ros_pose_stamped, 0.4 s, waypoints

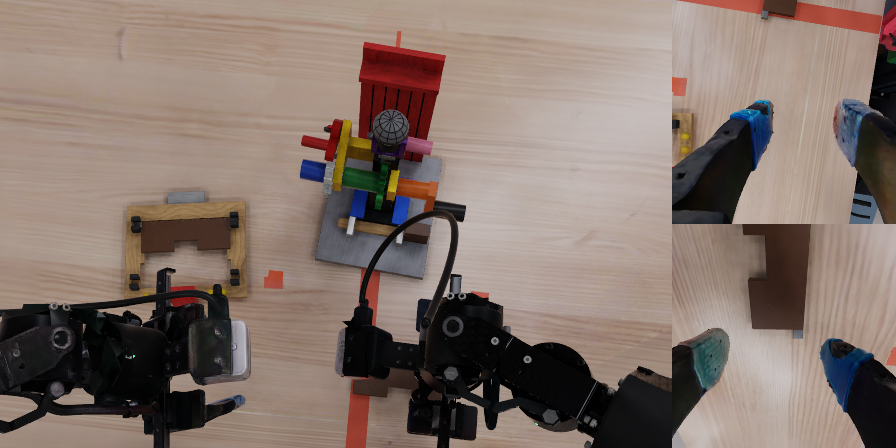R 197 -78 43, 1 -1 -100, 100 -3 1, 50. L 168 109 127, 9 -61 -78, -99 -15 0, 33. Camera 45 9 909, 33 3 -94, 9 -100 0
right_pose: {position: {x: 0.1965, y: -0.0775, z: 0.0429}, orientation: {x: 0.716, y: 0.698, z: -0.001, w: 0.005}}
right_gripper: {position: 0.0504}
left_pose: {position: {x: 0.1677, y: 0.1088, z: 0.1267}, orientation: {x: 0.717, y: -0.614, z: 0.248, w: 0.216}}
left_gripper: {position: 0.0328}

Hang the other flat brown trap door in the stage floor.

right_pose: {position: {x: 0.1964, y: -0.0790, z: 0.0131}, orientation: {x: 0.718, y: 0.696, z: -0.002, w: 0.004}}
right_gripper: {position: 0.0503}
left_pose: {position: {x: 0.1677, y: 0.1089, z: 0.1267}, orientation: {x: 0.717, y: -0.615, z: 0.248, w: 0.215}}
